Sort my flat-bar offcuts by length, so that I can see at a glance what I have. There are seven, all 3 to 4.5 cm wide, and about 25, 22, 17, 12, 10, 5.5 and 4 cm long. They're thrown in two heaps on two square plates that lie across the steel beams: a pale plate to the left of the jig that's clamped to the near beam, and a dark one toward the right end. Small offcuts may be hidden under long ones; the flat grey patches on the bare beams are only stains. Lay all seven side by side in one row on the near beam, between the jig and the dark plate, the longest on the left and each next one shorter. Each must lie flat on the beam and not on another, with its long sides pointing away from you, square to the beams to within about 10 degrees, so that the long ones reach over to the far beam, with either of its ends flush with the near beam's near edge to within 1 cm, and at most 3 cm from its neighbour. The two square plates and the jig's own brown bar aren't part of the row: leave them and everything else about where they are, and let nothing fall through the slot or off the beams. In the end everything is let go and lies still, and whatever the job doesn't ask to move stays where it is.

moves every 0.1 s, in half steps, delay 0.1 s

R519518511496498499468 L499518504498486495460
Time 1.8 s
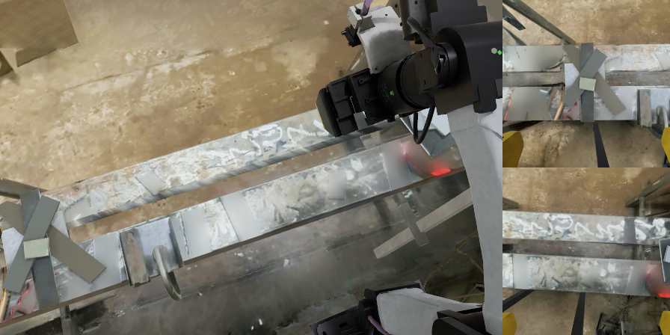C568 R537628328484590540592499540094 L410626281484588545594499535094

R537534522493496495468 L495536507495474492460
R551550530489494494482 L492552510492462486475
R551556536488488493500 L490552515494456487500
R547556539489484496500 L487552518494452487500
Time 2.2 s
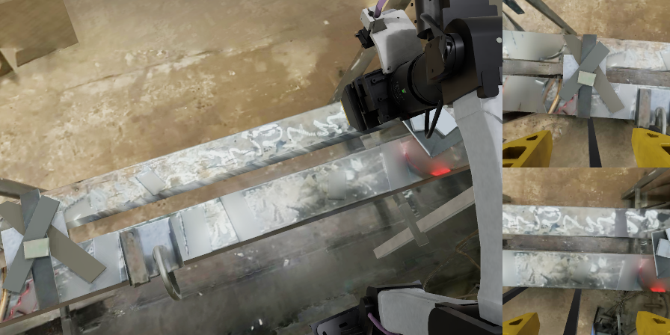C568 R544633330487593536592498538063 L410632281484590540589496545053

R547554539491484496500 L485552518494450487500
R545554538491484496500 L485552518494450487500
R545552538491484496500 L485554516494450487500
R545552538491484496500 L486554514494450487500
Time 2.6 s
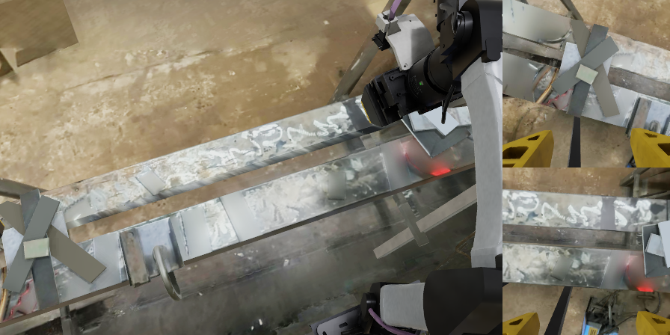C568 R553642336490595528591497542063 L409640283483593531577493564052

R548554537491484496500 L486554514494450487500
R549554535491484496500 L488554515494450487500
R551554536491484496500 L490556515494450487500
R551554536489486496500 L491556514492450486500
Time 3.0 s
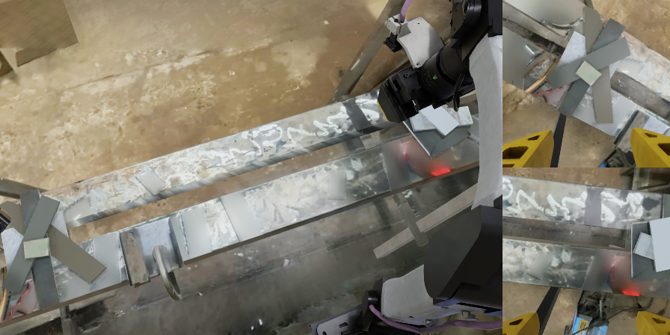C568 R562651341491597521589498546063 L407649285484596524560491580052

R554552537489486494500 L491558512492450486500
R555546540492486493500 L491558512492450486500
R559542541494488493500 L492558510490450486500
R560542540492488493500 L492558510490450486500
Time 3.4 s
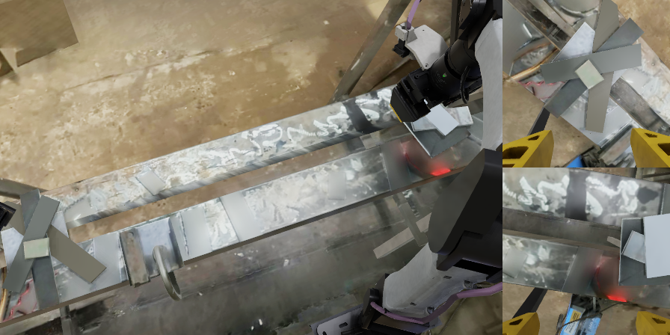C568 R570661346492599513586500551063 L406658287486598516539490592052

R561544538490488492500 L493558508490450486500
R559546535490488492500 L495560507490450486500
R560548533490488492500 L496560505489450485500
R562548534488488491500 L498560506489450485500
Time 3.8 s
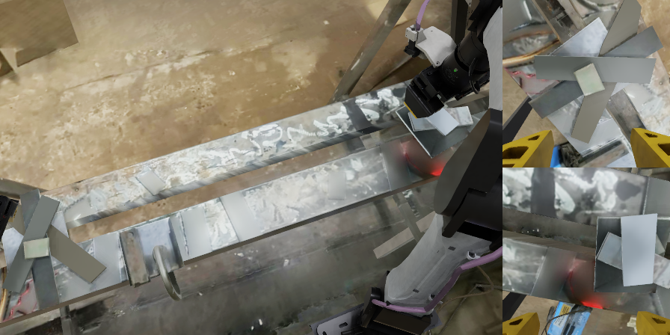C568 R579669352495600508584500554063 L405667289490599509517492598052

R560546533488490491500 L498558506489452483500
R543532522491492495500 L499542502492464486500
R536528513491492495500 L500536500492466488500
R532524512491492496500 L501530498493470489500
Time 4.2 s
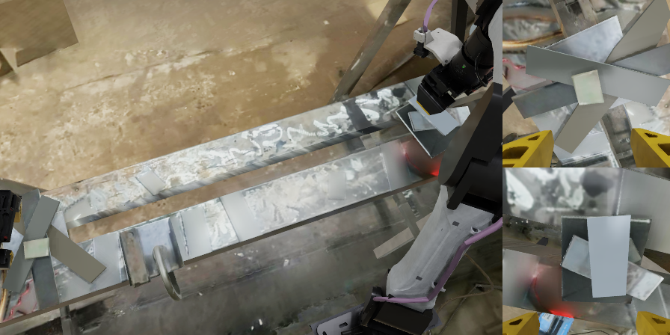C568 R588676357499600503582499557063 L404675291495600504497496600052

R533524514491494496500 L501532498492472488500
R529526509490494498500 L501528498493474489500
R517528496489496500500 L501526496495482492500
R508524490491498501500 L501522496496488494500
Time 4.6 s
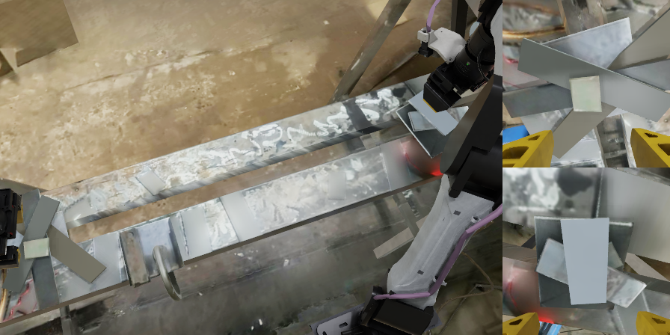C568 R592680361502600502580497559063 L404679292498600501485498599052

R504522491493498502500 L502524494495492496500
R501526492495498502500 L504528489493494495500
R500532489492498504500 L505532487493496495500
R498534489492500504500 L505530487493496495500
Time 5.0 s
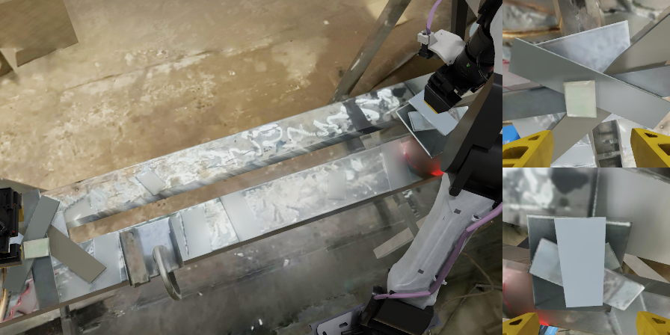C568 R593682361502600502580497560063 L404682293498600502483497598052

R500528489492500504500 L504524489493496495500
R500526489492500504500 L504518489493496495500
R500520489492500504500 L505514487493496495500
R498520489492500504500 L506512485493496495500
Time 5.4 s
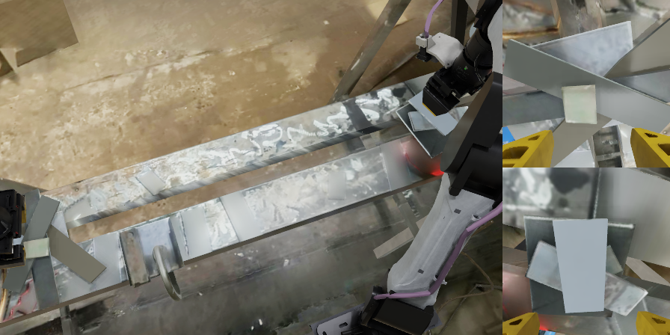C568 R593683361502600502580497560063 L404683293498600503482497598052

R499520487492500504500 L506512485493498495500
R499520487492500504500 L506510485493498495500
R499518487492500504500 L506510485493498495500
R499516487492500504500 L506510485491498495500
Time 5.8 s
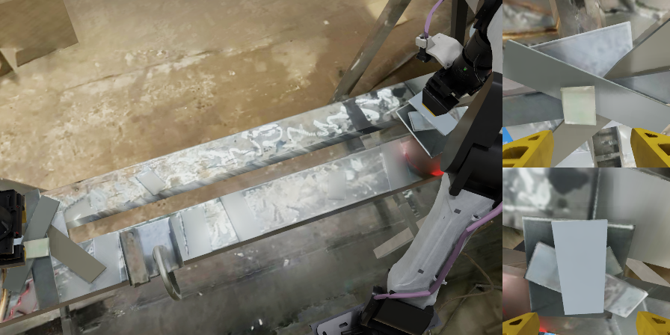C568 R593684361502600502580497560063 L404684293498600503482497598052

R499516487492500504500 L506510483491498495500
R498514489492500504500 L506510483491498495500
R498512489492500504500 L506508483491498495500
R497508490495500502500 L506508483491498495500
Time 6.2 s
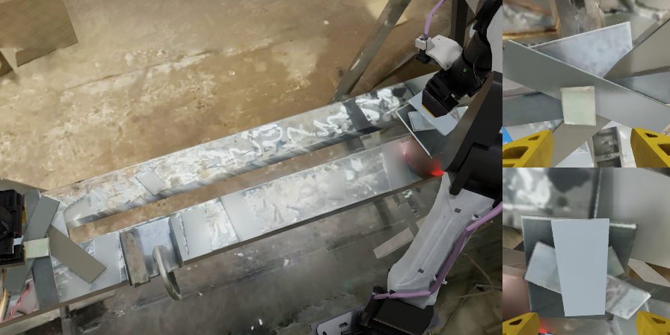C568 R593685361502600501580498560063 L404684293498600503482497598052

R497506490 L506508483491498495500
R497504490 L506508483491498495500
R499504491 L506508483491498495500
R498502493 L506508485493498495500
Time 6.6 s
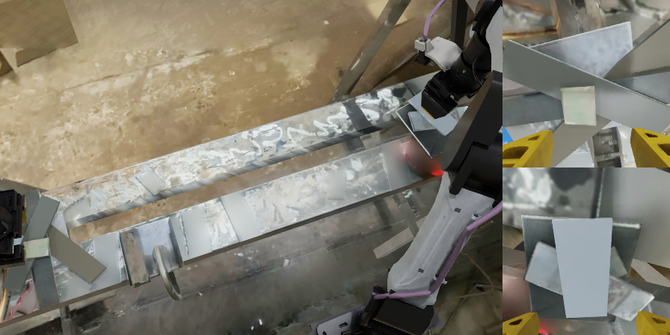C568 R593685361502600500580498560063 L404684293498600502482497598052

R498502493 L505506487493498495500
R498502493 L505504491
R498502493 L505504493
R498502493 L504502495
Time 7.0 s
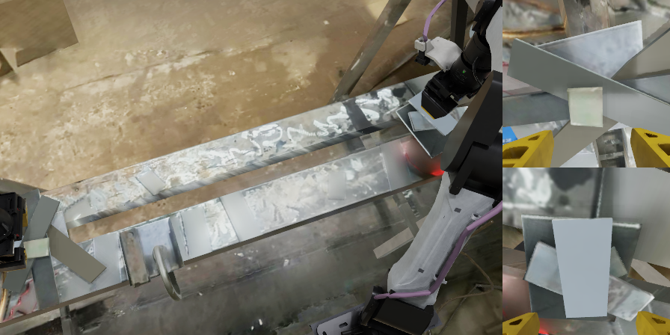C568 R593685361502600500580498560063 L404685292499600500482500598052

R498502493 L503500497
R498502493 L503500497
R498502495 L503500497
R498502495
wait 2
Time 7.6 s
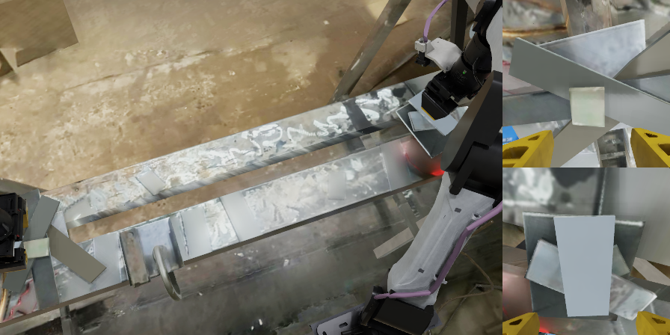C568 R593686360501600500580499560063 L404685291500600500481500598052

hold
hold
hold
hold
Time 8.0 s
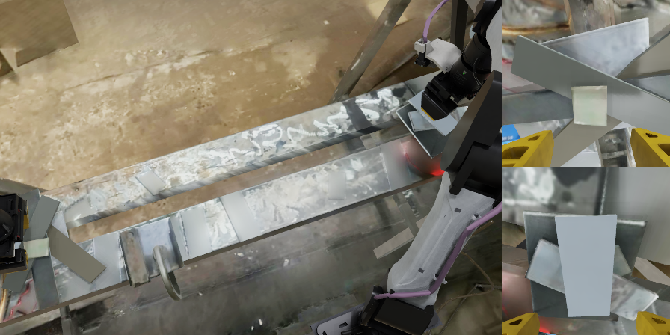C568 R593686360501600499580499560063 L404685291500600499481501598052

R500504500 L500506500
R501510498 L502512501
R501514498 L503514499
R504518501 L504520500
R506516507 L504522501
R507514511 L503520503
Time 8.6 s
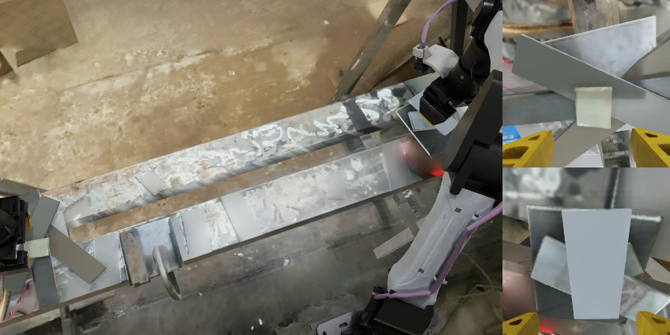C568 R592688358500600497580502560063 L405687290501600498481502598052

R507516511 L502522505
R507516511 L504522506
R505516510 L504520506
R505518508 L505520504
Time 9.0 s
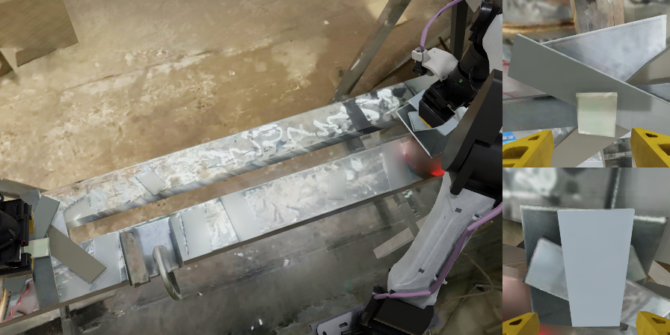C568 R593690358500600497580502560063 L405689290501600498480502598052

R507518511 L502520505
R507518511504502500500 L504520506
R507518511 L504522506
R505520510 L502522507
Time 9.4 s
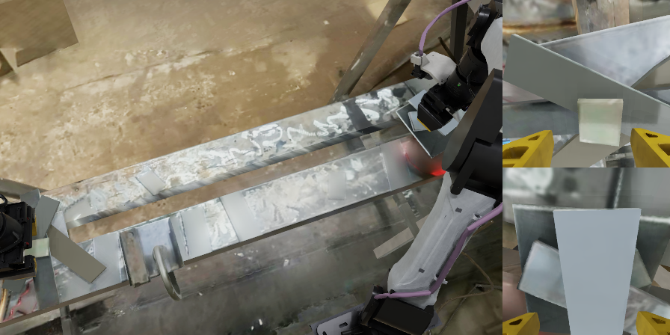C568 R593693357500600497580501560063 L405692289501600498480502598052

R503520510 L502522507
R502520511 L502522507
R502520511 L502522507
R502520511 L502520505
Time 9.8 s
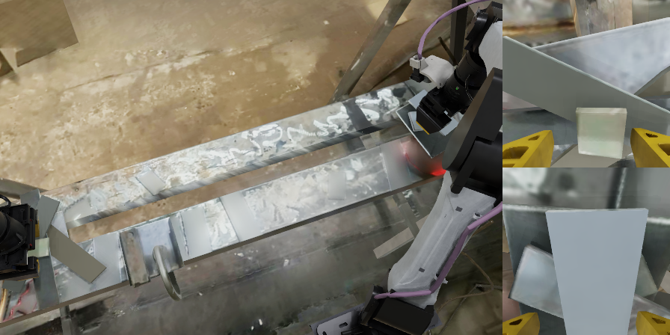C568 R593695357500600497580502560063 L405694289501600498480502598052

R502520511 L502522507
R500500500500500500500 L500500500500500500500
L500500500
hold
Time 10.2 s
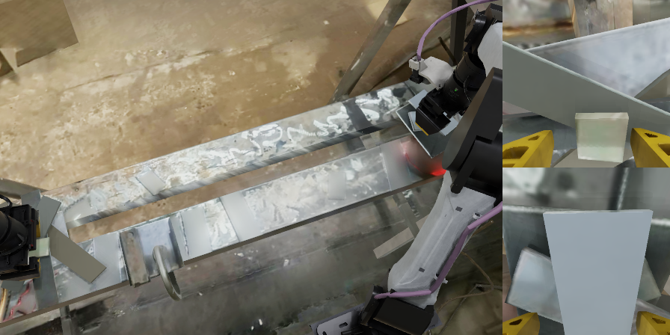C568 R593696357500600497580502560063 L405695290501600498480502598052

hold
R499500502500500500460 L501500503500502500460
R501500503500500500460 L501500503500502500460
R500500500500500500460 L502500501500502500467
R499500502500500500460 L501500503500502500470
